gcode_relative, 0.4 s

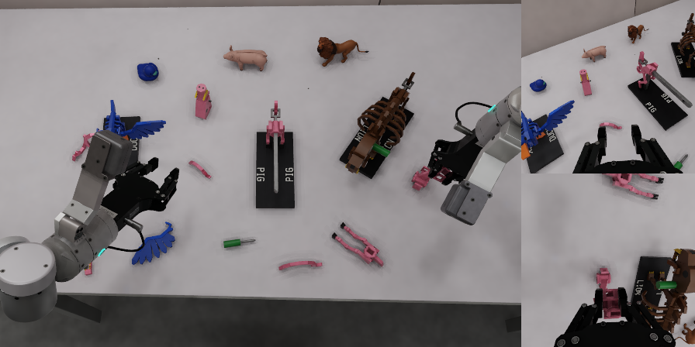R 463 -305 135, 2 17 -98, 46 87 16, 19. L 463 145 185, 75 -44 -49, -50 -87 1, 32. Camera 156 -5 848, 41 0 -91, -3 -100 -1

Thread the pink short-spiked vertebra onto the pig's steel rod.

T1 G91 G1 X-7.3 Y35.5 Z5.1 A14.8 B14.5 C-14.5 S0.0
T2 G91 G1 X0.0 Y0.0 Z0.0 A0.0 B0.0 C0.0 S31.9
